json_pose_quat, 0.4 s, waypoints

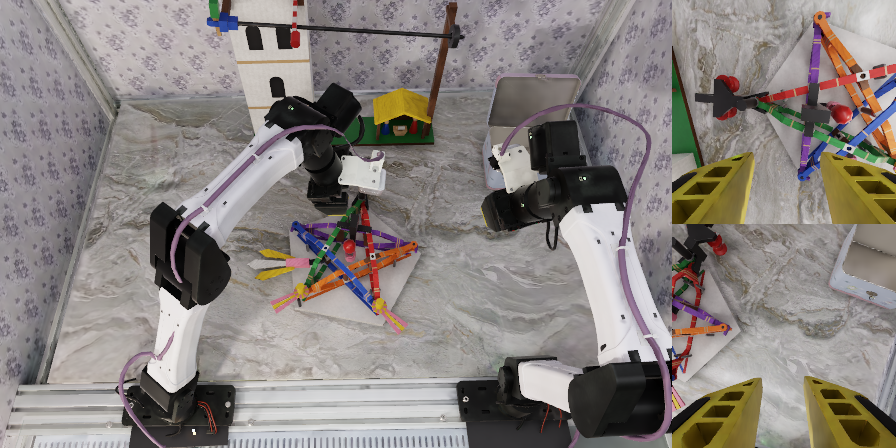R 277 -277 218, 41 12 -90, 29 -96 1, 30. L 348 -1 174, 9 -29 -95, -98 13 -13, 48. Camera -152 2 953, 49 1 -87, -1 -100 -2
{"right": {"position": [0.277, -0.277, 0.218], "rotation": [0.028, -0.965, -0.145, -0.217], "gripper": 0.030}, "left": {"position": [0.348, -0.001, 0.174], "rotation": [0.061, 0.645, -0.749, 0.138], "gripper": 0.048}}

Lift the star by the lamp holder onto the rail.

{"right": {"position": [0.275, -0.277, 0.217], "rotation": [0.029, -0.966, -0.147, -0.209]}, "left": {"position": [0.325, -0.011, 0.153], "rotation": [0.098, 0.615, -0.778, 0.089], "gripper": 0.049}}
